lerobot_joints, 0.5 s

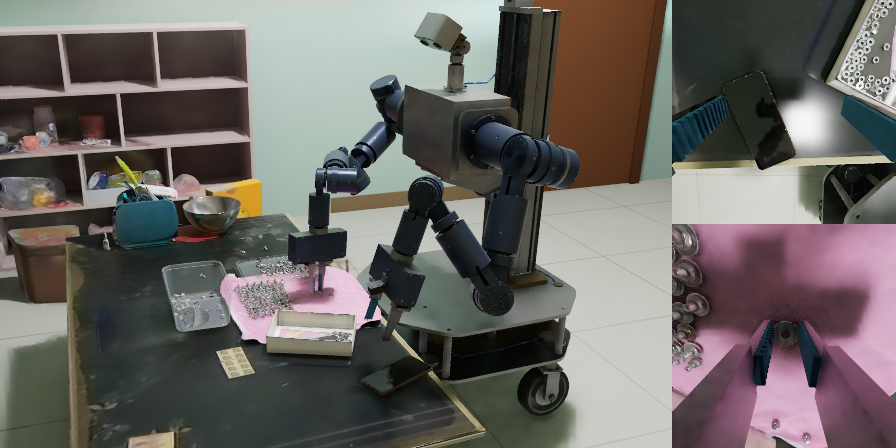R joints 154 -122 16 40 51 -85 -33, 401 10 21, 7 8 -99, -98 -20 -8, 20. L joints -107 -77 115 -135 -17 127 -36, 395 419 112, 30 -4 -95, -2 -100 3, 91. Camera 958 1674 848, -33 -88 -34, -94 35 0
{"right_j1.pos": 154.2, "right_j2.pos": -121.5, "right_j3.pos": 15.7, "right_j4.pos": 40.3, "right_j5.pos": 51.3, "right_j6.pos": -85.4, "right_j7.pos": -33.3, "right_grip.pos": 22, "left_j1.pos": -107.1, "left_j2.pos": -76.9, "left_j3.pos": 115.1, "left_j4.pos": -135.0, "left_j5.pos": -17.0, "left_j6.pos": 127.2, "left_j7.pos": -36.0, "left_grip.pos": 99}

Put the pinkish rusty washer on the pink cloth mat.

{"right_j1.pos": 153.8, "right_j2.pos": -121.7, "right_j3.pos": 15.2, "right_j4.pos": 39.5, "right_j5.pos": 51.2, "right_j6.pos": -84.8, "right_j7.pos": -33.5, "right_grip.pos": 9, "left_j1.pos": -107.1, "left_j2.pos": -76.9, "left_j3.pos": 115.1, "left_j4.pos": -135.0, "left_j5.pos": -17.0, "left_j6.pos": 127.2, "left_j7.pos": -36.0, "left_grip.pos": 99}
